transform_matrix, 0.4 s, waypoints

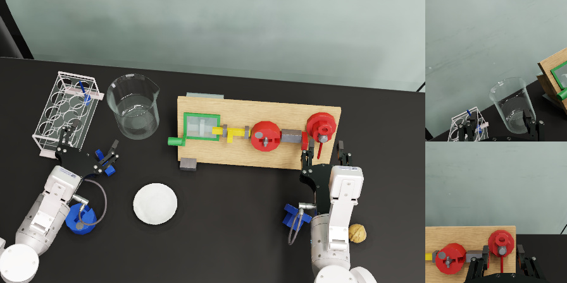R 613 -174 159, 99 5 -12, 5 -100 0, 42. L 597 241 137, 96 -26 -4, -26 -91 -33, 71. Camera 192 -28 1007, 44 6 -90, 13 -99 0
right matrix: 0.122 0.046 0.991 0.613 0.008 -0.999 0.045 -0.174 0.992 0.003 -0.123 0.159; gripper: 0.042
left matrix: -0.051 -0.258 0.965 0.597 -0.333 -0.906 -0.260 0.241 0.942 -0.335 -0.040 0.137; gripper: 0.071

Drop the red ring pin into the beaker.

right matrix: 0.107 0.050 0.993 0.653 0.005 -0.999 0.050 -0.174 0.994 -0.001 -0.107 0.154; gripper: 0.041
